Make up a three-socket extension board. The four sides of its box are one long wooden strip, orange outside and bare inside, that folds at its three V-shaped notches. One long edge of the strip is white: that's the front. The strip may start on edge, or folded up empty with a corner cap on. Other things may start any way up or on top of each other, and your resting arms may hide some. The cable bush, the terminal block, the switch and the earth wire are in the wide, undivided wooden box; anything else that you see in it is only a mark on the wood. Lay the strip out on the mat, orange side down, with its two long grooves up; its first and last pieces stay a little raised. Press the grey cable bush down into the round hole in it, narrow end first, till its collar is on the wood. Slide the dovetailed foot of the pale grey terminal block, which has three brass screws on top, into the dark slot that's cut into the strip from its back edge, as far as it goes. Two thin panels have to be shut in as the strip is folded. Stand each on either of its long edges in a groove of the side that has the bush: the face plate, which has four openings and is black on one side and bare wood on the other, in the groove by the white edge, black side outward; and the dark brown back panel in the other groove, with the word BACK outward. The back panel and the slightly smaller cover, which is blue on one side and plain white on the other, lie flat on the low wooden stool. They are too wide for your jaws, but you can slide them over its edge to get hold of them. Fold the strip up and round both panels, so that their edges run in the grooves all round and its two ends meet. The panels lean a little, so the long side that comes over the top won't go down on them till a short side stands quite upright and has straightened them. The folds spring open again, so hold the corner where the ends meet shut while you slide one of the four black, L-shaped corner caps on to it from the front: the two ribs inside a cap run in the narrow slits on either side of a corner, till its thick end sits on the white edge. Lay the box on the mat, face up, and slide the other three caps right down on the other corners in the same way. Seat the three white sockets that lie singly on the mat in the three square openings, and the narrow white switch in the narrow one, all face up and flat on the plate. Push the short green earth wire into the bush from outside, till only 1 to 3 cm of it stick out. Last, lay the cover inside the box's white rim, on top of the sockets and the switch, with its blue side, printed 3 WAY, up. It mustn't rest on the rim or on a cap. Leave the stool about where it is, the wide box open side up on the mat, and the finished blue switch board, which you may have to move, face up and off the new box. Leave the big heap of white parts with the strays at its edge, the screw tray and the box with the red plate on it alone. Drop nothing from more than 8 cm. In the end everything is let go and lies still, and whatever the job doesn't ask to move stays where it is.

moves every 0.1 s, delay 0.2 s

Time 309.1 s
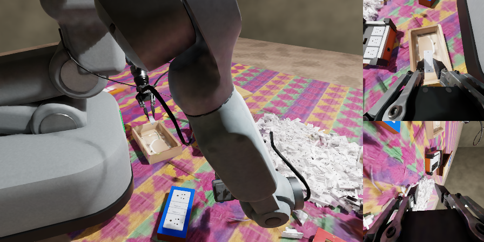C531 R545625391511551585486416552043e494508314 L471640485526579444406507466022e402515568

L537495498499501495490e506516495
L545494498499501495490
L533494501500500496490
L533494500499500495490
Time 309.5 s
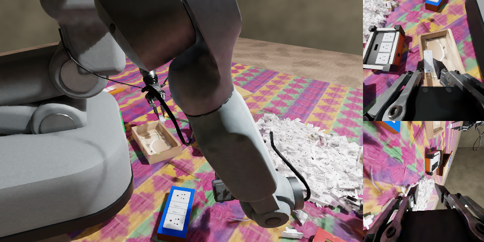C531 R545625391511551585486416552043e494508314 L481639485528578444406510467022e404519567

L537495499499501495490
L546493499499501494490
L534493500499501496490
L532495500499501496490
